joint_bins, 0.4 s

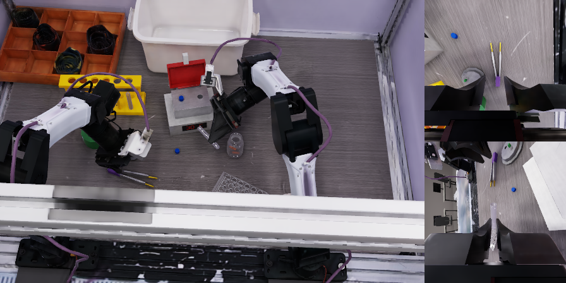R joints 17 131 103 -79 -62 -54, 308 -61 99, -39 80 -45, 68 -7 -73, 10. L joints -18 93 59 -56 32 89, 239 164 66, -16 -51 -85, -96 30 1, 46. Camera -391 -88 1284, 50 2 -87, 5 -100 0

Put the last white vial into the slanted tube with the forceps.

128 128 128 128 128 128 0 128 128 128 128 128 128 141
